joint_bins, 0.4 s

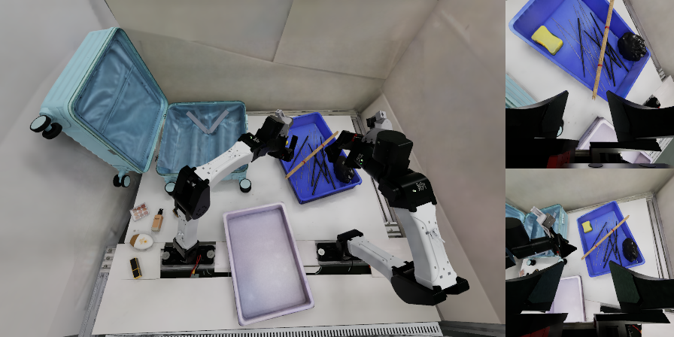R joints 17 52 80 -52 6 21, 246 -235 367, 90 17 -41, 5 -95 -29, 95. L joints -45 111 101 -29 4 -15, 363 -81 195, 49 -58 -64, -60 -77 24, 81. Camera -167 58 946, 52 -1 -86, -2 -100 0

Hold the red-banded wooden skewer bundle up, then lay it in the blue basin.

128 128 128 128 128 128 254 115 173 155 139 128 141 148
